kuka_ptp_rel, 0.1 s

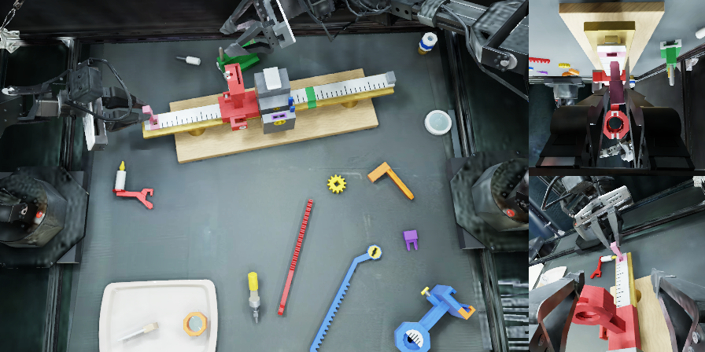R joints -46 26 -3 -91 -59 98, 265 62 223, -28 93 -25, 88 14 -46, 65. L joints 70 -20 68 -89 46 130, 178 234 127, 15 -85 -50, 99 17 2, 13. Camera -171 13 885, 27 -1 -96, -3 -100 0

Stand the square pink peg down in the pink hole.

L: PTP_REL {A1 -0.40, A2 0.36, A3 0.32, A4 -1.61, A5 -0.33, A6 2.52}
L: GRIP(0.0)
